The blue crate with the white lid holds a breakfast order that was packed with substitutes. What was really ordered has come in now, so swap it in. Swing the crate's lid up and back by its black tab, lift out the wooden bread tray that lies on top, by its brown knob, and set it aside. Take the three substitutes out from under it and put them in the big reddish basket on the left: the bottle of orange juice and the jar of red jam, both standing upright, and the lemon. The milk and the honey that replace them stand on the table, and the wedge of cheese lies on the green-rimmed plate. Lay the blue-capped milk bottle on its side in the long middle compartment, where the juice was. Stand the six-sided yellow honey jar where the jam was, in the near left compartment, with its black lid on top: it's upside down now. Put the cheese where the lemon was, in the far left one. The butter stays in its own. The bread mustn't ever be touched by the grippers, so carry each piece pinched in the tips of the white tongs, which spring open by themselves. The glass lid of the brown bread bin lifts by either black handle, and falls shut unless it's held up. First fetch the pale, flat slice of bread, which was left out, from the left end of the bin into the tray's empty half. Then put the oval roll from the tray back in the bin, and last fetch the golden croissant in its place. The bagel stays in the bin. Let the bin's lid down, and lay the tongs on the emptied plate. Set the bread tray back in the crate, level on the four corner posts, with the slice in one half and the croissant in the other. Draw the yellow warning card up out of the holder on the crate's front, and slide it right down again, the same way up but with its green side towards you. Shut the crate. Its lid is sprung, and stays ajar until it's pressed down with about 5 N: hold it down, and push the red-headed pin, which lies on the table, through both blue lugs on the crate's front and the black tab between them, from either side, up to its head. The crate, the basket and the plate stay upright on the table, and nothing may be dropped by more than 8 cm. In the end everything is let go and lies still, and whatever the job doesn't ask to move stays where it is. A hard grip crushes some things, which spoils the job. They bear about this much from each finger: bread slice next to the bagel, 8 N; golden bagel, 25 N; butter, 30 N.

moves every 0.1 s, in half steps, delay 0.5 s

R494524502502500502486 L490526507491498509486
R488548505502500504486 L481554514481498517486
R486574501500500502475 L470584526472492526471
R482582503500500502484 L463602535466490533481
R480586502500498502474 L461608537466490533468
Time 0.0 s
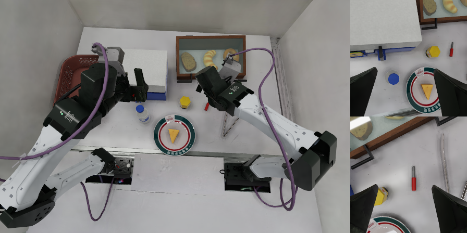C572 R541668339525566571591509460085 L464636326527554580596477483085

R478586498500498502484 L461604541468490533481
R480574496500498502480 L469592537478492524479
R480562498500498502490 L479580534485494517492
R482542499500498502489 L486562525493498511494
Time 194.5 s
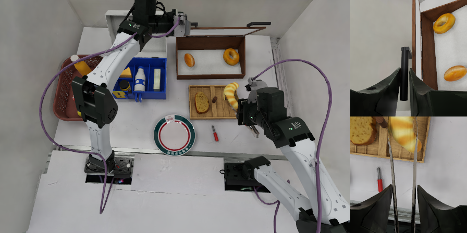C572 R567670311494579561599497514038 L512633389592526529502572430011

R497524516508502501490
R497540516508502501490
R498540520510504503490
R496534522512504503490
R496530524512504503490
R496526522512502503490
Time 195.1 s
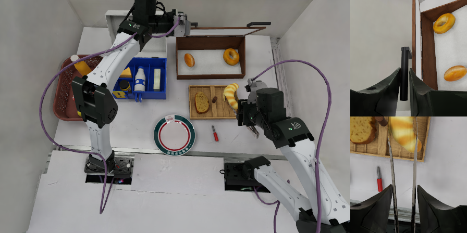C572 R567674310494580559599497514038 L512633389592526529502572430011

R498524522510502503490
R498520520510502501490
R497514518510502501490
R495508516508502501490
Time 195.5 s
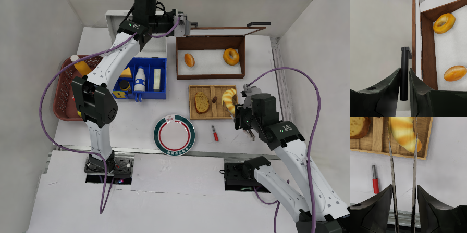C572 R567682309495581559599497514038 L512633389592526529502572430011

R499506514506504502490
R501504512
R501504510
R501502508
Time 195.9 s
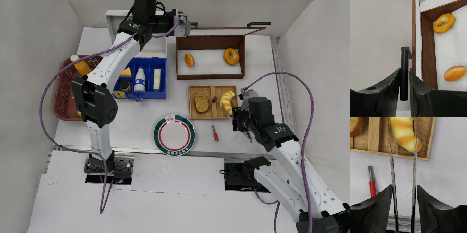C572 R567687309495581558599497514038 L512633389592526529502572430011

R499502508
R501502508
R501502508
R501502508
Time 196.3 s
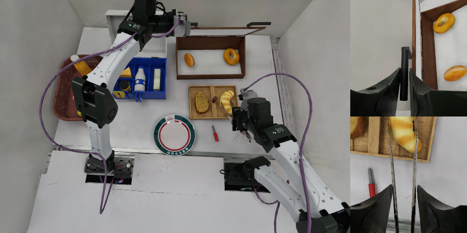C572 R567687310494580560599497514038 L512633389592526529502572430011

R500500506
R502500504
hold
hold
hold
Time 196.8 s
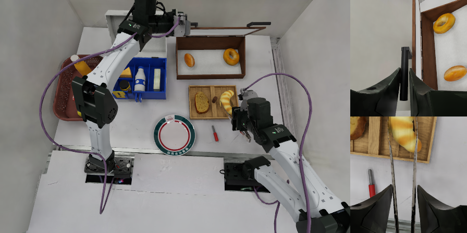C572 R567687310494580560599497514038 L512633389592526529502572430011

R502500500500500498514
R502500500500500498505
hold
R500500500500498500493
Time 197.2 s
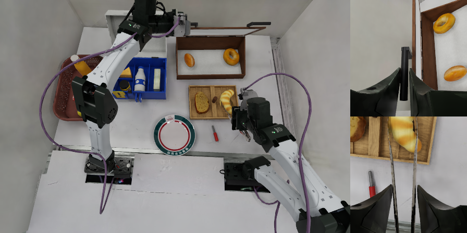C572 R567687311494579561599497513038 L512633389592526529502572430011

hold
hold
hold
R501480486494498498506 L499508490500494504500
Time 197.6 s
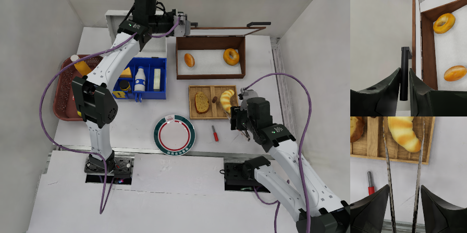C572 R568687311495579561599497512047 L512633389592526529502572430011

R504462472488498497500 L499518482498488506500
R498430476490494499500 L499530466495484508500
R491398487496490502500 L503540456493482511500
R465396493509474509500 L503542456493482511500
R443410488515458515500 L505544458493484509500
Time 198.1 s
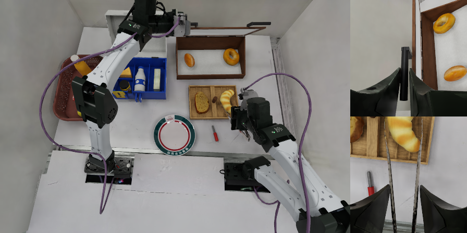C572 R568688311496579561599497512047 L512633389592526529502572430011

R428444477515446519508 L505548458495482510500
R420464474518440521500 L507552457495482510500
R418478474518440521514 L507558459495480512500
R416490472517438519500 L509558465499478514500
